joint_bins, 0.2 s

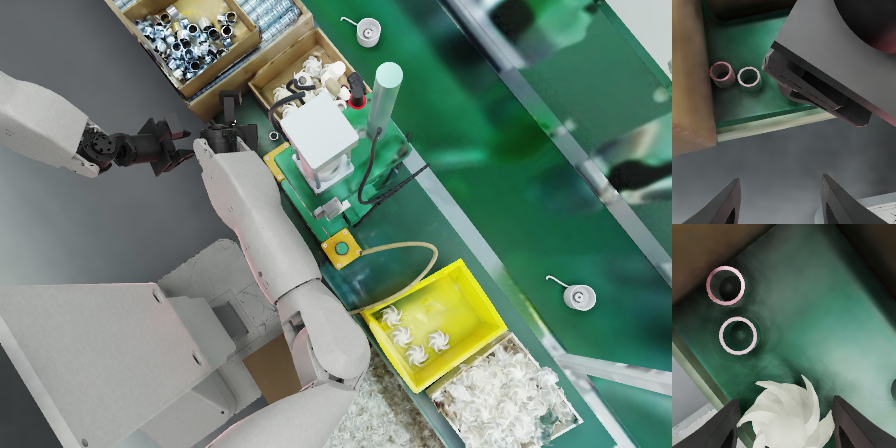R joints -49 -1 94 81 -95 -48 -48, 397 304 27, 20 28 -94, 81 -58 0, 51. L joints 23 90 -89 -129 72 -10 -35, 299 342 71, 67 -12 -73, -18 -98 0, 45. Camera 397 -85 1117, 6 9 -99, 82 -58 -1

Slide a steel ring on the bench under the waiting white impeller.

128 128 128 129 128 128 127 187 128 128 128 128 128 128 128 128
